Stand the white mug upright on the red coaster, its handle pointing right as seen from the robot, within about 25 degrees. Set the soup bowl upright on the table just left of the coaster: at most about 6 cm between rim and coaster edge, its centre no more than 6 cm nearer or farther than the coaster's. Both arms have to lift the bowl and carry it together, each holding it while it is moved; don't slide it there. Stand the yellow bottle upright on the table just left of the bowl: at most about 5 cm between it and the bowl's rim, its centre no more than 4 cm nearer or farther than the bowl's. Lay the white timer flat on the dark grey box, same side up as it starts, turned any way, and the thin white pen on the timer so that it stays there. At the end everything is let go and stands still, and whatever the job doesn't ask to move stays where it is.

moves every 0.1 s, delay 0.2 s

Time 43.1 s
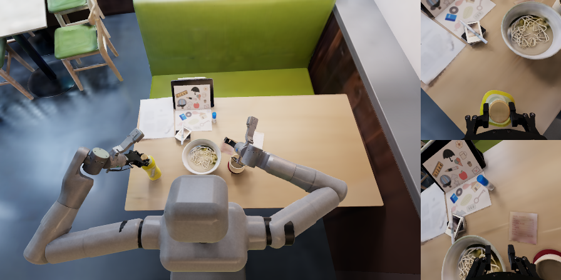C563 R520764386472572564587547486027e611720311 L427752359541582540571499429031e366710264

L537498528500508500490
L534501526500508501490
L532504524500507501490
L519512514500504500490
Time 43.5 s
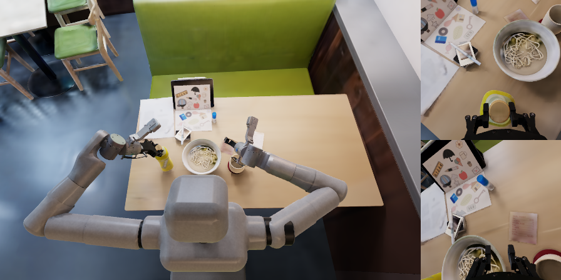C563 R520764386472572564587547486027e611720311 L444751371545582535562500421031e366702282

L507519504
L500517500
L500511500
L500504500
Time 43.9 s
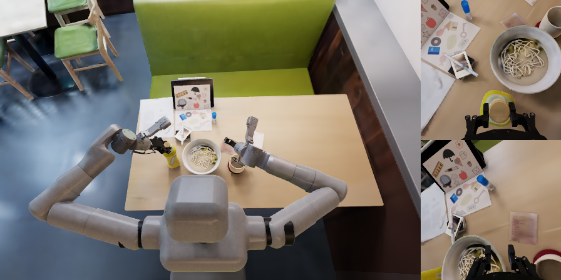C563 R520764386472572564587547486027e611720311 L447757373546582534560500420031e368699289

hold
hold
hold
L500499500500500500530
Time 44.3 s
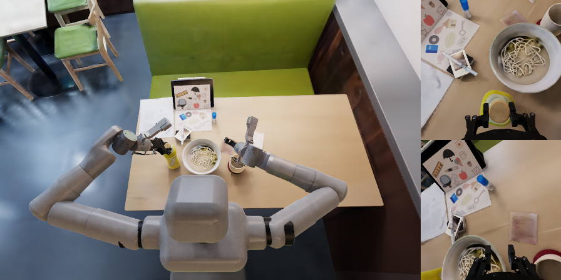C563 R520764386472572564587547486027e611720311 L447758373546582534559500420031e368700289

L500499500500500500530
L500499501500500500525
L500500500500500500508
hold
hold
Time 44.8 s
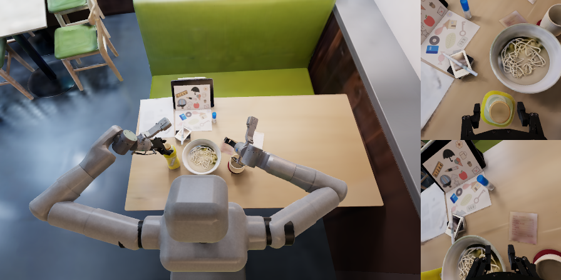C563 R520764386472572564587547486027e611720311 L447758373546582534559500420059e368700289

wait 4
L498494498
L495487496
L490473493
L486464491
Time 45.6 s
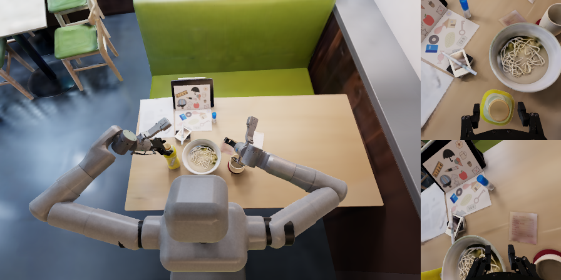C563 R520764387472572564587547486027e611720311 L446756372546582534559500420059e368700288

L485460491
L485460491
L488468494
L491476497
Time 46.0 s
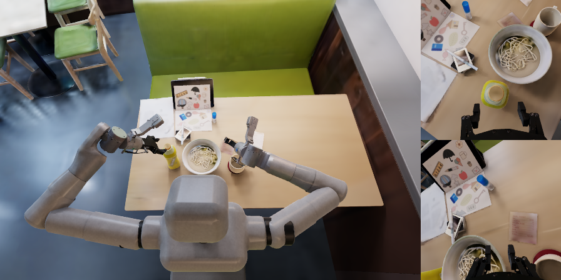C563 R520764386472572564587547486027e611720311 L440742367546582533559499419059e367700283

L495488498
L498495500
hold
hold
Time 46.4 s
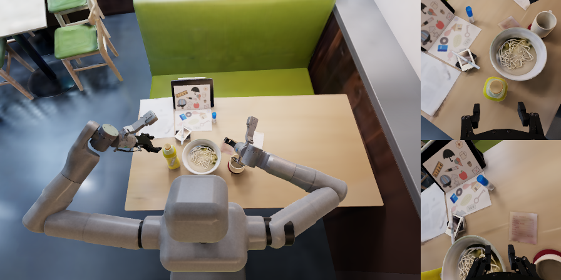C563 R520764386472572564587547486027e611720311 L438736366546582534559500419059e366700281

hold
hold
hold
hold
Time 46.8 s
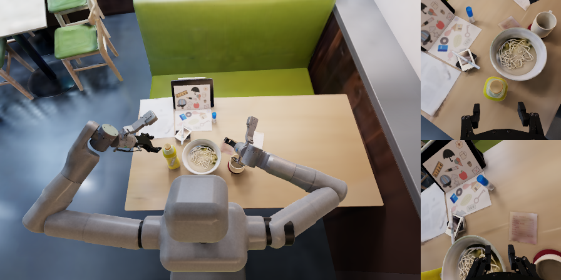C563 R520764387472572564587547486027e611720311 L438736366546582534559500420059e366700281

hold
hold
hold
hold
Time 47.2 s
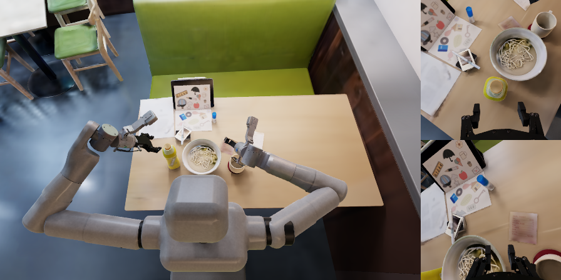C563 R520764387472572564587547486027e611720311 L438736366546582534559500420059e366700281

hold
hold
hold
hold
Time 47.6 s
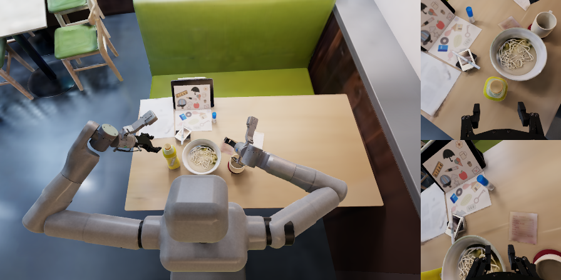C563 R520764387472572564587547486027e611720311 L438736366546582534559500420059e366700281

done
